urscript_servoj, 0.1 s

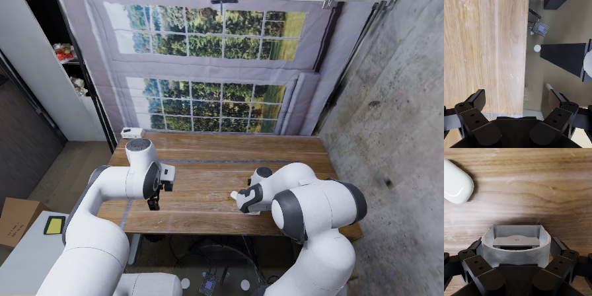R joints 17 11 -7 -150 4 161 -37, 425 -185 40, -1 -1 -100, -3 -100 1, 85. L joints 1 -41 0 -153 1 112 44, 331 259 308, 0 1 -100, -100 -3 0, 85. Camera -87 29 1090, 67 -3 -74, -1 -100 3
servoj([0.2887, 0.1934, -0.1226, -2.6189, 0.0621, 2.8048, -0.6395]) # right
rq_move(0) # right
servoj([0.0192, -0.7113, -0.0062, -2.6669, 0.0096, 1.9559, 0.7745]) # left
rq_move(0) # left

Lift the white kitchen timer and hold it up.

servoj([0.2913, 0.1797, -0.1184, -2.6280, 0.0602, 2.8008, -0.6386]) # right
rq_move(120) # right
